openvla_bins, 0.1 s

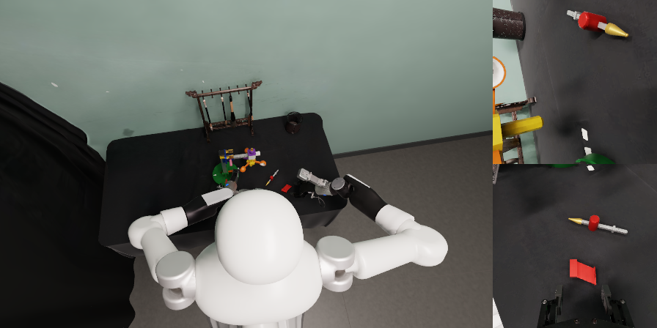R 243 122 1279, -64 7 77, 38 -84 40, 50. L -47 38 1344, 18 -48 86, -10 86 50, 0. Camera 1267, -2 -43 -90

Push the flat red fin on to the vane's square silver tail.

127 129 129 128 128 128 186 128 128 128 128 128 128 0
